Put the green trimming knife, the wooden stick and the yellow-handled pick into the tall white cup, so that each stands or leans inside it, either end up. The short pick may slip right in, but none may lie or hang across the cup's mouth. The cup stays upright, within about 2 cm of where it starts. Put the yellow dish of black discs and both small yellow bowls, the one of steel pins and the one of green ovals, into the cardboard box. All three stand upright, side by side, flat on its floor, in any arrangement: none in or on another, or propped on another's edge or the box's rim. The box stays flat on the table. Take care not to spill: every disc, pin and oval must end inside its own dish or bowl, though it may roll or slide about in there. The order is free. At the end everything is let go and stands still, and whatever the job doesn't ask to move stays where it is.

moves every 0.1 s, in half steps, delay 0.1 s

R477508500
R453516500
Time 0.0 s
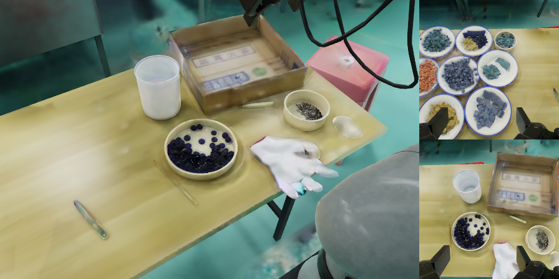C550 R523578383474589538584501555087e591530249 L371577282474588541584499554088e467532164

R426526499502502501494
R407536500501504503494
R398540499500504504494
R425532501
R423532503500504504500
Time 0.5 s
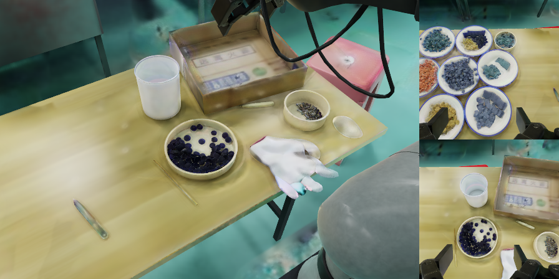C550 R511582382474588540583499556081e590526252 L371577282474588541584499554088e467532164

R421530503499504506500
R408534501499506506500
R424530498500504504500
R421532499498504503491
R416534500500504504491
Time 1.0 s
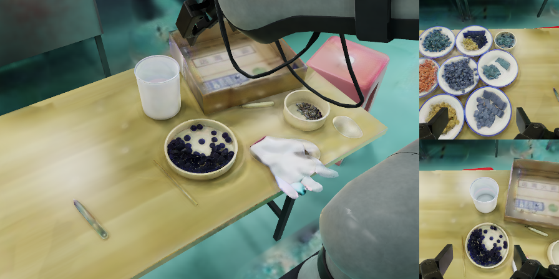C550 R498588382473587541583499555081e586519259 L371577282474588541584499554088e467532164

R406534501499506506492
R420528501497506505500
R417528501497506505500
R412526503497504505500
R400528503499504506500
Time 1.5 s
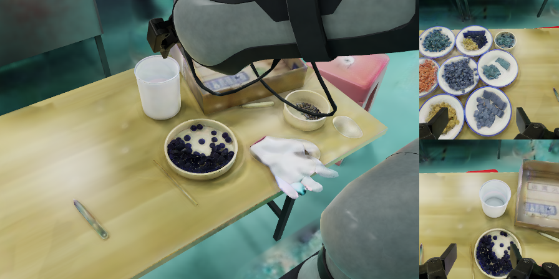C550 R485594382473586543584499554073e579513266 L371577282474588541584499554088e467532164

R416524503497504505500
R415528505497504505492
R413528508497506505492
R405530510500506504492
R424524513500506504500
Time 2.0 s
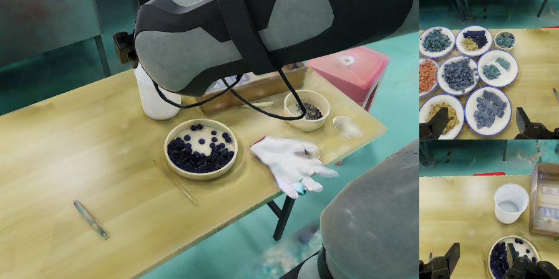C550 R470599380471586543584501555065e570508274 L371577282474588541584499554088e467532164

R421526515501506503500
R420528517501506503500
R408530517501506503500
R425526515
R421528515501504503491
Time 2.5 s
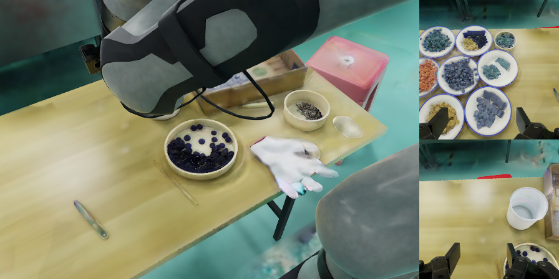C550 R457604380470585544585502553065e559505282 L371577282474588541584499554088e467532164

R415528516502504504491
R405530515502504504492
R422524513
R417526513500504504500
R413526513499504506500
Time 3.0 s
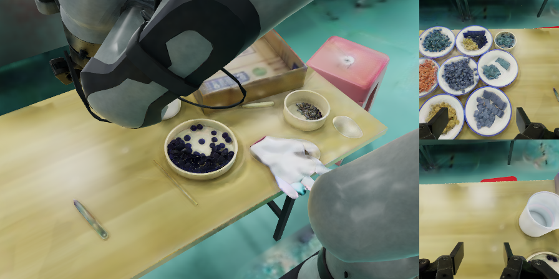C550 R444610380471584545585501553056e548504290 L371577282474588541584499554088e467532164

R402530511500504507500
R419522510498502508500
R422522509493502508492
R438510514494502506492
R426514511496504507492
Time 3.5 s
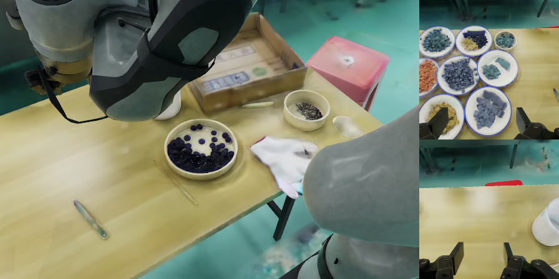C550 R431616381471583548585500553053e541505307 L371577282474588541584499554088e467532164

R411522507495504509500
R422522504494504506500
R416532500494504506500
R411536504495504504500
R403538506500504504500
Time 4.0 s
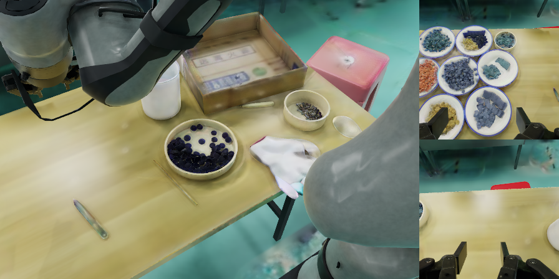C550 R419619381469582548585502552048e540509329 L371577282474588541584499554088e467532164

R420530505
R417532506500504504492
R415534509501504505492
R404534512503504507492
R421530511501504505500
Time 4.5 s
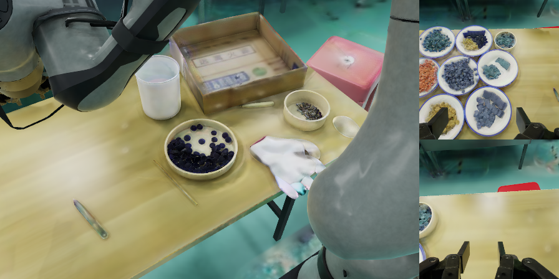C550 R407624380469582548586503552041e533517340 L371577282474588541584499554088e467532164

R418532509502504504500
R414534511502506504500
R404534512504506505500
R419528510504506505500
R416532508503506507491
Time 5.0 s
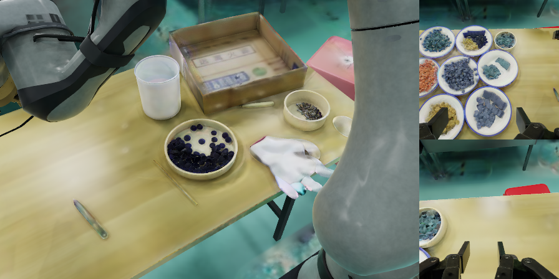C550 R392631380468582548586503551040e521528346 L371577282474588541584499554088e467532164

R412534510503506507491
R406536513504506505492
R422528513504504505500
R418532511504504505500
R414534511504504505500
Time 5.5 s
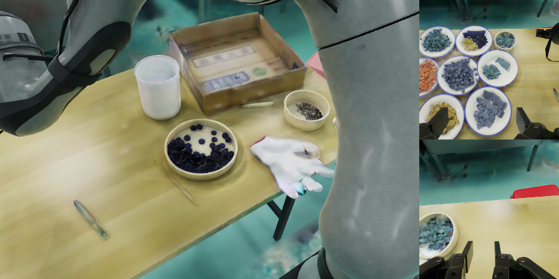C550 R378637380467581549586504550031e510539348 L371577282474588541584499554088e467532164

R406538513505504503500
R423530512505504503500
R421538511506502501491
R422542513506500501491
R422544516506500501492
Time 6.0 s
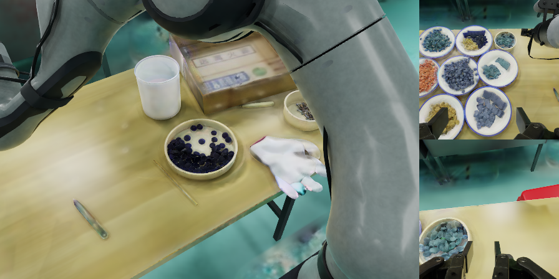C550 R366644379467580550587506548027e500551346 L371577282474588541584499554088e467532164

R428540515506500501500
R442542514506500501500
R458538515506500501500
R470532515506500501500
R477524514506500501500
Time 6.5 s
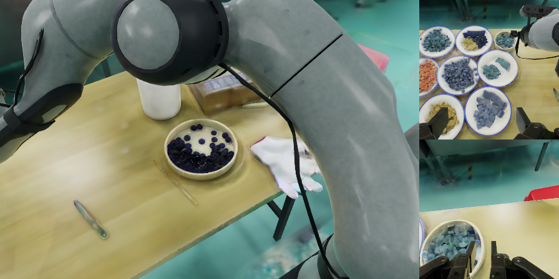C550 R356652379467579551588506548023e492563343 L371577282474588541584499554088e467532164

R480518514506500501500
R481512512
R482512510
R483512508
R483514508
